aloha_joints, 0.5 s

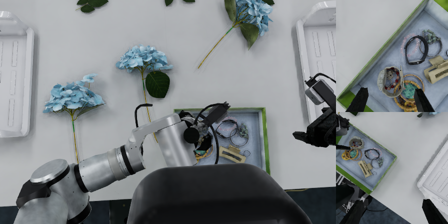R joints 16 -80 -20 -129 -82 65 -94, 261 -339 266, 22 24 -95, 57 -82 -7, 87. L joints -48 16 -58 -93 23 70 68, 290 -81 95, 24 -32 -92, -79 -61 1, 68. Camera 166 13 1055, 18 -1 -98, -6 -100 0
[-0.838, 0.280, -1.011, -1.619, 0.394, 1.230, 1.193, 0.78, 0.285, -1.400, -0.357, -2.260, -1.427, 1.138, -1.649, 0.99]

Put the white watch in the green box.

[-0.801, 0.556, -0.870, -2.140, 0.545, 1.512, 1.149, 1.00, 0.285, -1.400, -0.357, -2.260, -1.427, 1.138, -1.649, 1.00]
